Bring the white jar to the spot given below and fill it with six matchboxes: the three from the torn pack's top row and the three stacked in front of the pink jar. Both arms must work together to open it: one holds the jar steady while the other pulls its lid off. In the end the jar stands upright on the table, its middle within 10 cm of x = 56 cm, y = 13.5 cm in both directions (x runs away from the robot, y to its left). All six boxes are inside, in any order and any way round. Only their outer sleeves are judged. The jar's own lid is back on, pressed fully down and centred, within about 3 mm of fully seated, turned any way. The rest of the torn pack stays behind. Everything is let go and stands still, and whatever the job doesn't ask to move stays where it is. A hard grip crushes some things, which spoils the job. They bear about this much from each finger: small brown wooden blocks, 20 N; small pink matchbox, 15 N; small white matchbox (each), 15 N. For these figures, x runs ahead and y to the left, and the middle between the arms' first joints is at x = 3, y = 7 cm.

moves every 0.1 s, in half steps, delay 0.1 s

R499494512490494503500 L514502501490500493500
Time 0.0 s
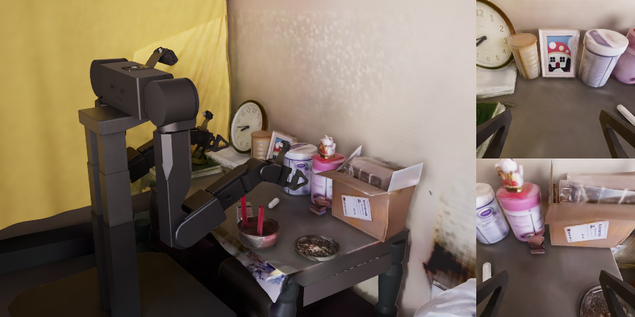C520 R551669665574539555560499420099e467678588 L485667753576537554558500418099e385678695

R502488521481490509500 L528506503479502488500
R507464545470482511500 L550512506465502480491
R516446553463476510500 L563516511457500474491
R517438559461472509500 L569520510453500473488
R515448558461474513500 L569524510450502474494
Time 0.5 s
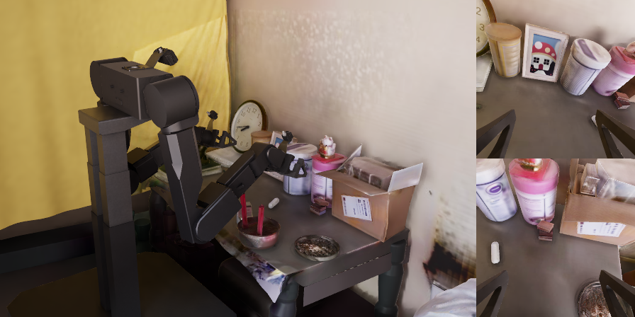C520 R549663675557564551574487433099e485672593 L497668753585535540551465422087e394679695

R512460558458474517500 L568524512452502475490e557496517
R513464561457474518500 L568526512452502475494e554494521
R515464558455474517500 L569526510453504476489
R531474529435472507500e766194478 L569528510450502476493
R530474534433474514500e688202544 L571526507449502475489
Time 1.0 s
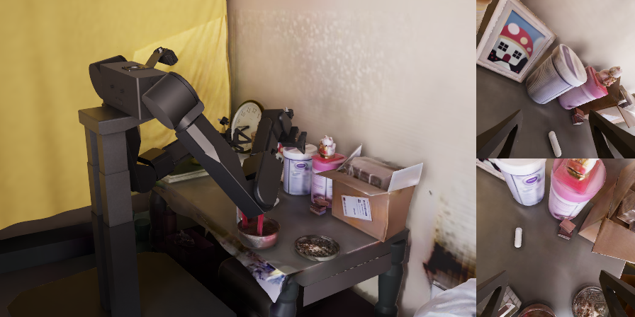C520 R548654690533586540590485459099e524643602 L514671755594525523534424444070e408678698

R528468540436474513500e619230588 L571526507450502474494e550488524
R542458540440478508500e563268605 L570530509450502474490e544484532
R547458541448482507500 L568536505454506479493
R525466555453482513500 L566534508454506479487
R520470554453480513500e458346647 L565530510454504479492
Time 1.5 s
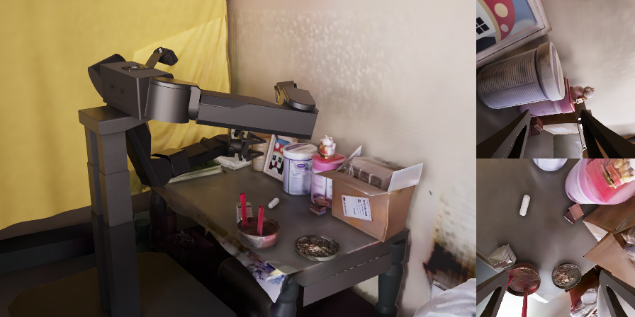C520 R547647702510600501599490494099e542590624 L531674757599506513508402481053e421675702

R535458550454484509500e428350658 L553528499463504486500
R548444550459486502500 L535526496473502493500e520486524
R545462537470494498500 L514518498485500497500e496494526
R544474524480500490500 L506518495501504506500
R533484506491504496500 L497508508
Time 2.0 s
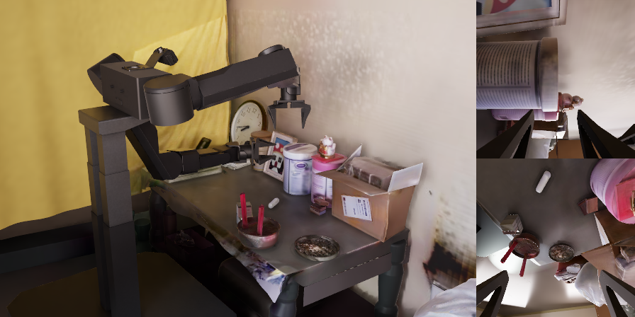C520 R547641713500596471599505513099e526566656 L539677756599499510499400500048e428672706

R533484499495506489500 L498504506
R516484499
R507486500 L500502503
R506488502
R506488502
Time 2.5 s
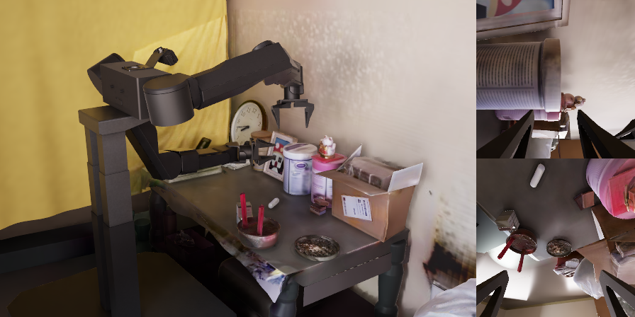C520 R551640713503595468599501511099e521565662 L539677756599500510500400499048e428672706

R506490502
R503494502
hold
hold
hold
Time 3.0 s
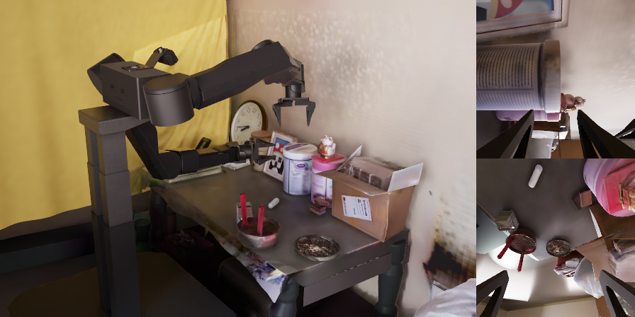C520 R552639713503595469599500510099e521565662 L539677756599500510500400499048e428671707

hold
hold
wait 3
L516504505
L535508510
L543508509
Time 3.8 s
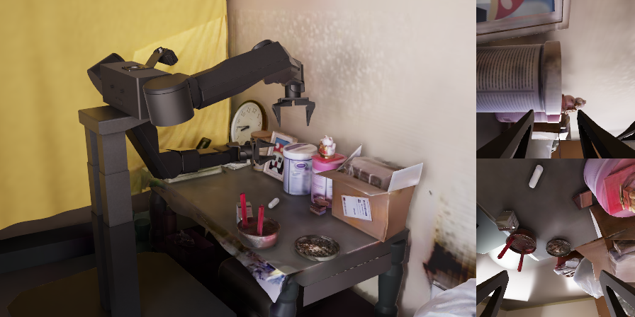C520 R552639713503595469599500510099e521565662 L542677757599499511499400499048e429670709

L538510505
L527514500e515482531
L523516499e512484528
L511512498
L507506497
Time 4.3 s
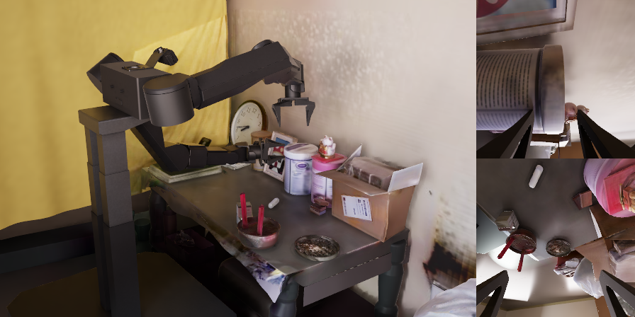C520 R552639713503595469599500510099e521565662 L549678759599499511499400500048e434666715

L501504496500502500460
L501502496500502500460
L501502498500500500466
L501498498500500500474
L501500498500500500474
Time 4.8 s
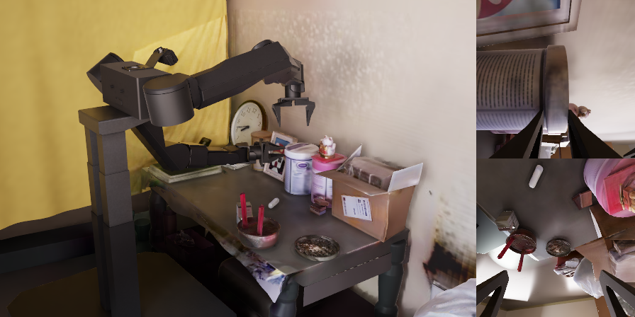C520 R552639713503595469599500510099e521564662 L549678759599500510500400500026e435666715

L501498498500500500474
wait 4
R491506506506498502500 L498492499
R482512514512498501500 L497484498
R477514515510496503500 L488482489
R475512514509494501500e525512476 L478484479
R479514515510496500500e531518471 L471484472
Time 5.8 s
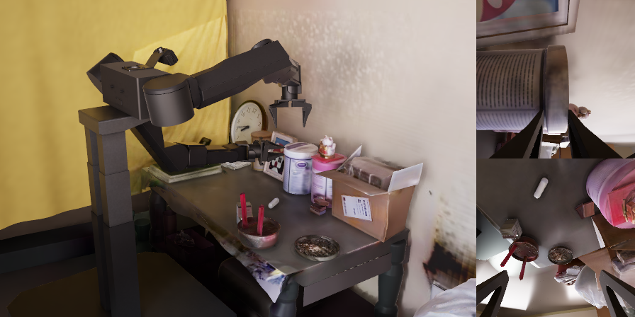C520 R550639717508597475599495513099e521564661 L546678758599502511502400501026e432667713

R465522517516498512500 L470484466e460524481
R471536509509496509500 L466484465e453524483
R474532508508496506500 L461486465504504495490
R478526514510498503500e519522484 L452482480505500496490
R475526511510496503500e520524482 L449482485
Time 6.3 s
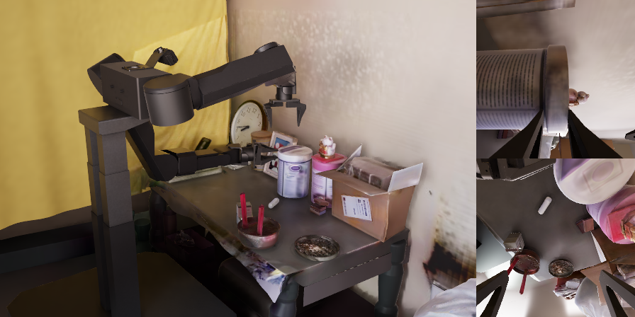C520 R544642723505599487599497514099e524566658 L539678750599502510502400501026e423673708

R469530512513496509500 L447476484508500499490
R474530508509496504500 L447474484514502501490e438514504
R476526512510496503500 L445468487522506504490e432508520
R475526511509496504500 L444464489527510507490
R475528511509496504500 L447462489530510509490
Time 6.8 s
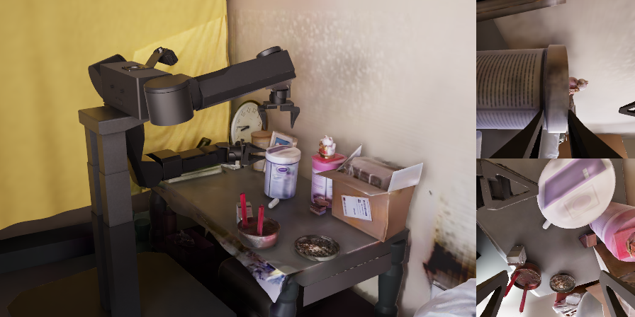C520 R538646728501600498599499516099e526568657 L526676747599507508508401490026e409676708

R475528511512496504500e515528489 L448464482532512511490
R472526512511496505500e517530487 L448466482536514511477
R470528511511496508500 L449470485539516511477
R477526511510498503500 L453478486542516513477
R477524511510498503500 L456482483542516513490
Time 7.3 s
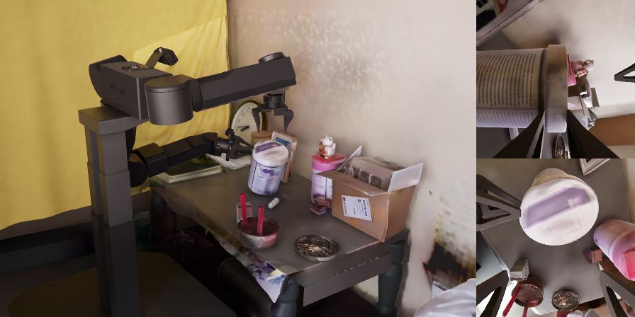C520 R533650732499600509598499518099e527572656 L514672744598521501519411458024e396674715

R473528513512496504500 L459492478543518512490
R474532516512496504500 L462498477546518511490
R470538518511496505500 L466510475545518513490
R469542522512498504500e506544502 L469518475546518511490
R466548527515498503500e504552505 L471530472545516510490
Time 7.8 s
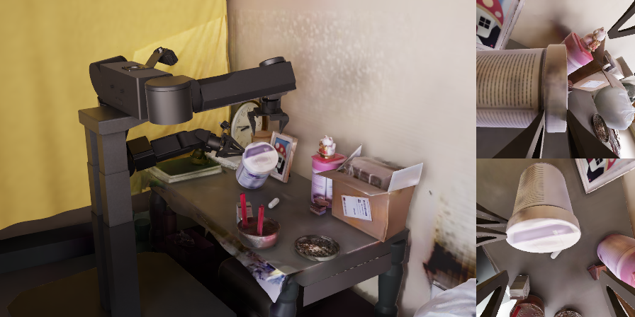C520 R529655738499598520598497518099e528576657 L506675741594534500522439424024e386670723

R452552532516496509500 L474536474542514510490e470490508
R452554532514496505500 L479542470539512508490e476496500
R459552537516498505500 L481546472535508506490
R464554536516498505500 L483552473533506509490
R471556533515500503500 L485552479530504509490
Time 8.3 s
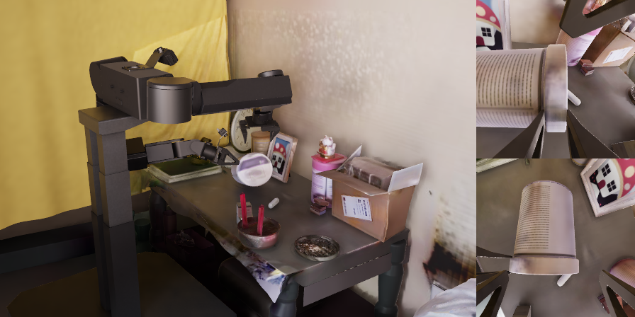C520 R519666747493593535598499521099e526587660 L501685736591540507519474405024e380668725

R471556533515502503500e489564512 L491546481527504507490
R468554534516500505500e486566512 L490544483523502506490
R464556533516502509500 L492538487518502506490
R471554533515500503500 L495534486514502505490
R482534522510500503500 L497524490508500503490
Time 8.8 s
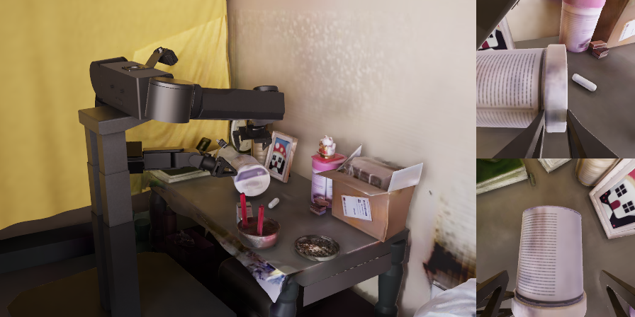C520 R512677756491587549598499520099e523598664 L500693734590541515519496402024e379669724

R493520503 L496514492
R504506498 L496510495
R506504499 L497510493
R506504499 L497510493
R504504498 L497510493
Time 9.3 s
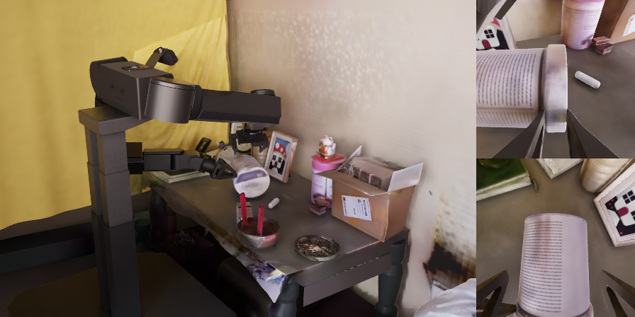C520 R511679757490586549598500520099e521601665 L500694734590541517519498402024e379669724

R501504498 L497510493
R498506499 L496508495
R500506497 L496508495
L498506496
L498506496
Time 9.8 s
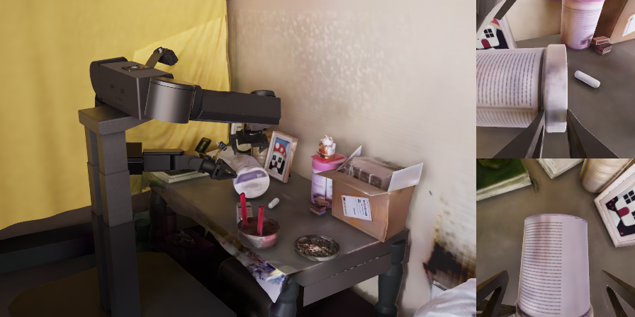C520 R511680757490586550598500520099e521602665 L500694734590541516519498402024e379669724

L498506496
L500504497
L498504499
L498504499
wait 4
R494520501498502499500
R490540503
R489556502497504500500
R482556504
R486546502
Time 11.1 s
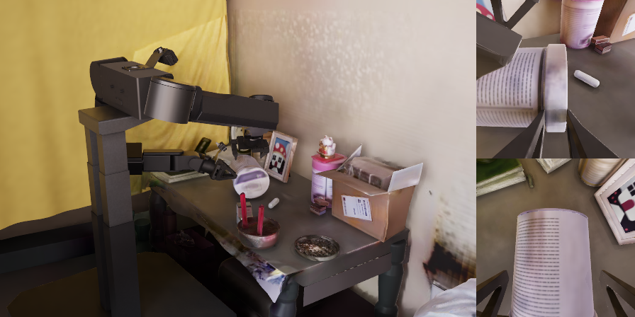C520 R511688757491586550599500517099e519606666 L499695733590541516519498402024e379669723

R493540500e485534504
R500536497e488534499
R492534497499504504500
R492526497 L502496487
R491526496 L504490471
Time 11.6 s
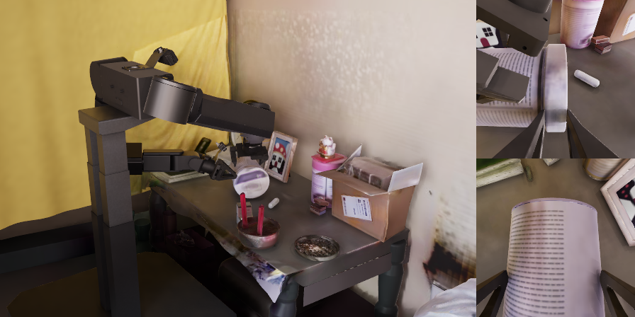C520 R511692757491586551598500518100e517611666 L499695733589541517520498402024e379669723

R490526493 L506488457
R491526491 L508486449
R491526491 L507488439497506498490
R491524491 L509488430495508496490
R494524491 L510488421494510495490
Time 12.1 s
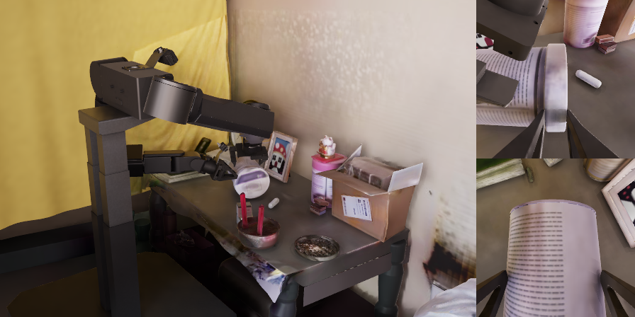C520 R510693758491586551598500518101e516612667 L500695732588543522524500403024e381671720

R494524491 L512486415494512495490
R495524489 L511482437498506496490
R497520490 L511478468
R497520490 L510476480499502494490
R497520490e498516496 L508478486499502494490
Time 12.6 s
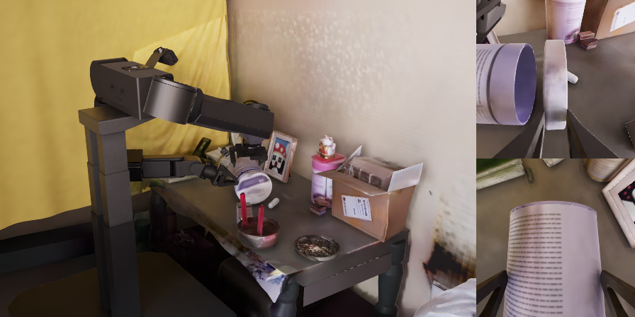C520 R510693758491585551598500518101e516612667 L501695718588544516520497402024e382673715

R497520490e498516496 L507476497502502494490
R494520491 L507476497502502494490
R493520490 L507476497502502494490
R493520490 L507478497500502493490
R493520490 L506480499
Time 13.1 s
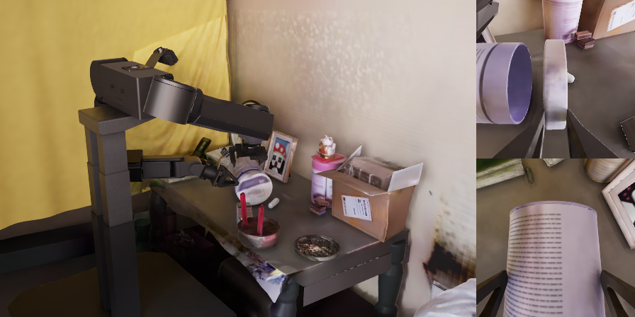C520 R510693758492586551598499518101e516613666 L501695717588544515519497402024e382673714

R493520490 L504480505
R493520490 L504484505
R493520490 L503490507
R491520491 L504494505
R493520490 L502496504
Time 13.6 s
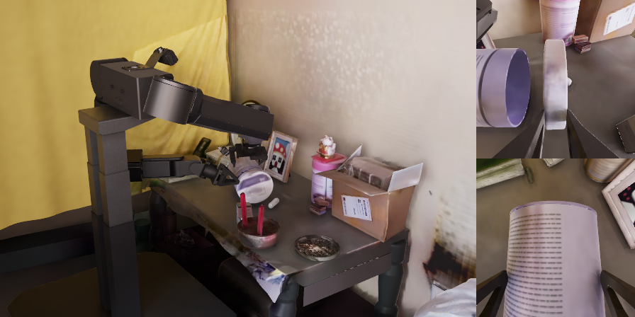C520 R510693758492586551598499518101e517613666 L502694716589542515518496402024e381673714

R493520490
R493520490
R493520490
R491520491
R493520490
R493520490
R496492495 L484486498
R498462499 L470472493
R510438500500496500500 L441452487
R520420502507492500500 L418448480
R554412504515488493500e543456467 L409436479
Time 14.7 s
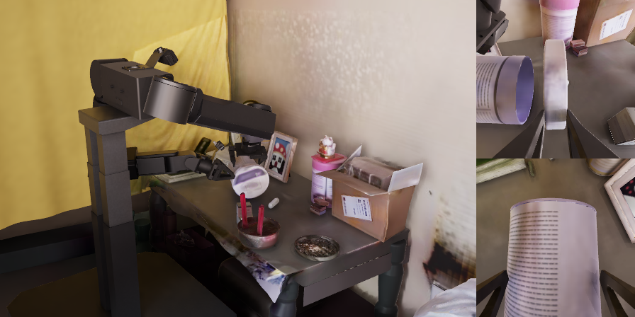C520 R511689755491587548598499520100e520610663 L493685714589542515519495402024e374671714

R572416500519482491500e544460463 L415430478
R577434486519480491495 L423432491503500500490
R576438481519478491495 L427440502
R558444471520468490500 L437452529502500504490
R545452461520464490500 L446464545501502508490
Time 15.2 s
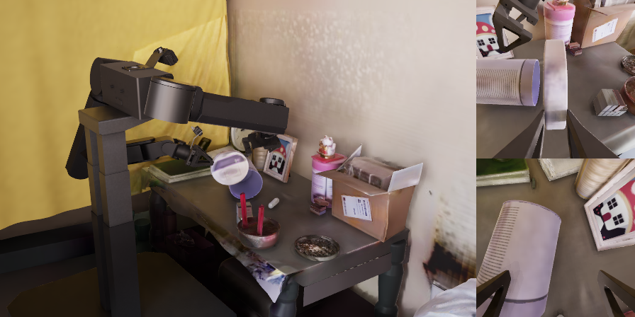C520 R524676751482578559591490541095e529604654 L475671713589543514518494402024e358663717

R522470442517456490491 L458476576506500509490
R500478431517448490491 L464486590503500510490
R486478428517444493495 L470496609505498514490
R483476428517442493500 L475502623507498515490e479440564
R482480425513444492492e523474462 L479508631505496516490e487442559
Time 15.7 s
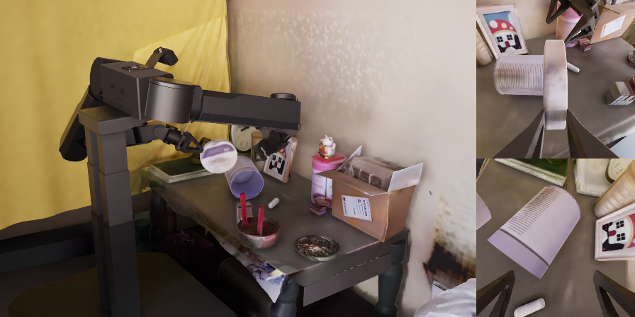C520 R524675733459570558562475574086e536598644 L467666733586549511516495401024e349649731

R480484422507446493492e519476464 L476512636504494518490
R475490418502448497495 L474512634504496518490
R473494414496448495500 L472510638505494516490
R473502404486448492492 L479516631505492516490
R473510397478450489492 L486520621504494515490
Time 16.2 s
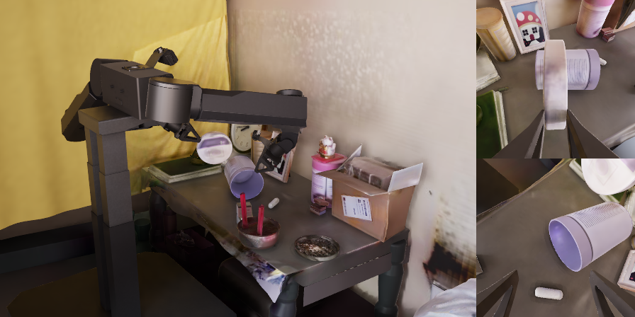C520 R519678710440573532520475595074e539594638 L463666761580558513516499401024e348637744

R472516396474452488495 L505530602501494513490
R470516392473452490500e503484492 L512542593501492513490
R472520398474456491500e505500489 L533560563499496509490
R467522409478462496500 L549572548497496508490
R473532446487476498500 L567586526495496506490
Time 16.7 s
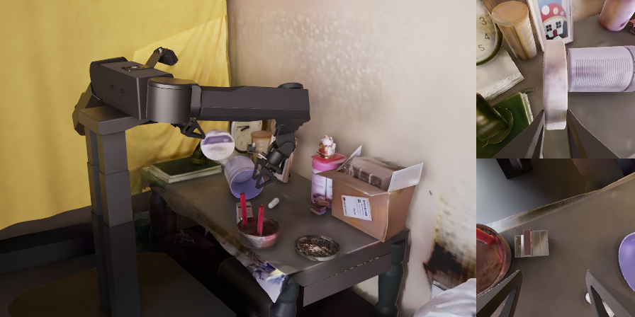C520 R515685684444582491481497598069e540592637 L470672778577563514517501401024e358636750

R480536476494490501500e500536497 L572588520496496505490
R490518500e501534491 L568582512495496504490
R487500511 L561578512496496505490
R503488510 L542560500
R507488507 L528546488
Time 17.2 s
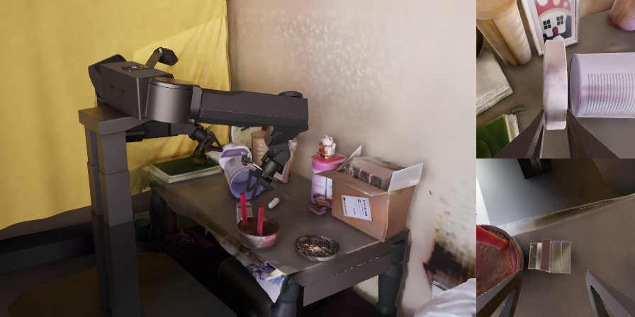C520 R512691680443581485476501597069e540597637 L487687780576563514518500402024e375646750

R508488506 L512530477
R507488507e504506488 L508520469
R505490506e504508488 L502514477e502518484
R495494506 L501512478e499514487
R491504496 L498512489
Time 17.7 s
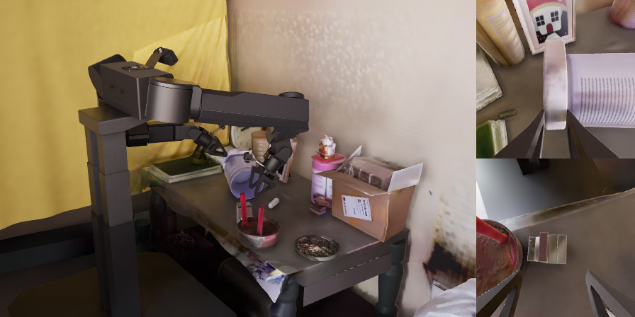C520 R514689681445582487477500597069e540597635 L489689776576564515519500402024e378650749

R494504495 L495510496
R495504496 L494508498
L494508498
L497508498
L498506499
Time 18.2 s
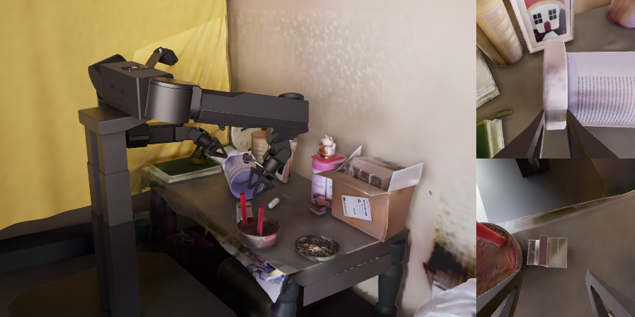C520 R513690681444582487477500597069e540597635 L489690776575564515519500402024e378650748

hold
hold
hold
hold
hold
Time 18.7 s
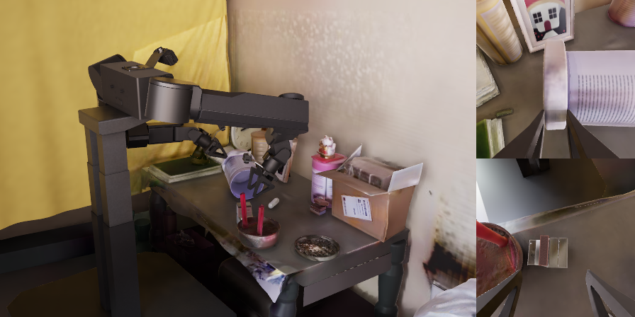C520 R513690681444582486477500597069e540599635 L489690776575564515519500402024e378650748

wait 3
R492518497
R485536494500504500500
R479548492
R480546493499506502500
R490536500
R490530503
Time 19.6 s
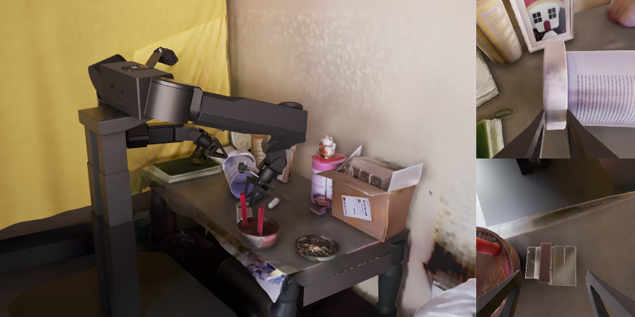C520 R509699678444582487478501598069e539605634 L489690776575564515519500402024e378651748

R490528503
R489526505
R488524506
R491524506
R494516505
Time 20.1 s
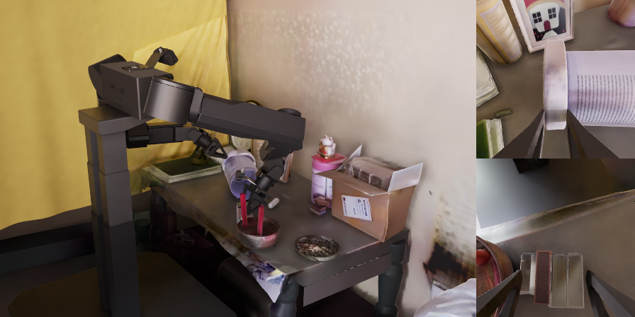C520 R506706678444582487479501598069e538610635 L489690776575564515519500402024e378651748

R499508504
R503502507
R503500507
R503500507501502498495
R503500507500502500495
R501498506500502500494
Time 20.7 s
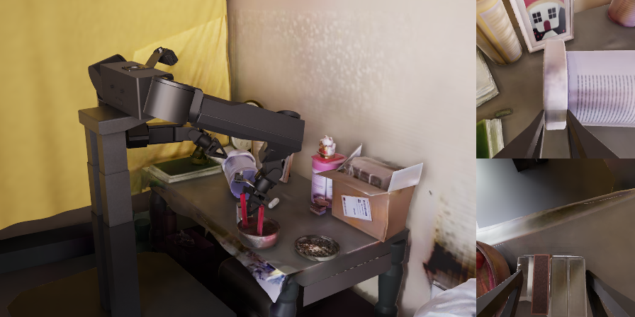C520 R506707678444582487479501598065e538611635 L489690776575564515519500402024e378651748

R501500506500502500494
R499498502500500500494
R502498501500500500494
R500498500500500500494
R500498500500500500494
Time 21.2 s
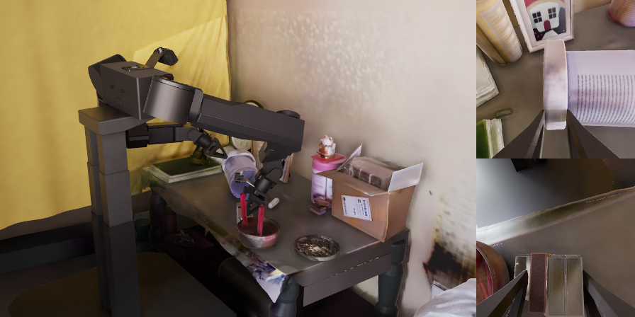C520 R506707678444582488480501598053e538611635 L489690776575564515519500402024e378651748

R500498500500500500494
R502498501500500500494
R500498500500500500494
R500500500500500500494
R500500500500500500494
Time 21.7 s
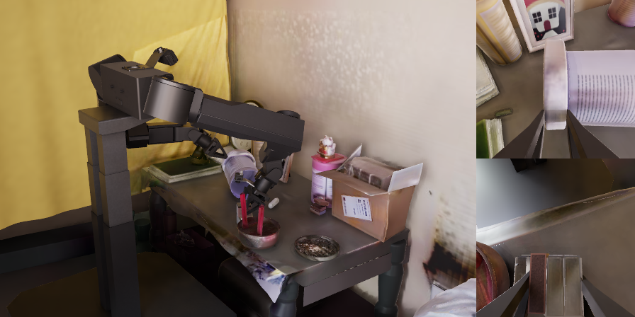C520 R506707678444582488480501598042e538611635 L489690776575564515519500402024e378651748

R500500500500500500494
R500500500500500500495
hold
hold
hold
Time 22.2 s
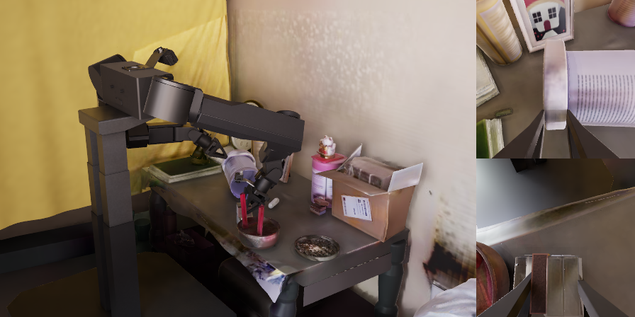C520 R506707678444582488480501598038e538610635 L489690776575564515519500402024e378651748

R500482500500500500507
R500464500
R500450503
R509442504
R514444501
R508446499
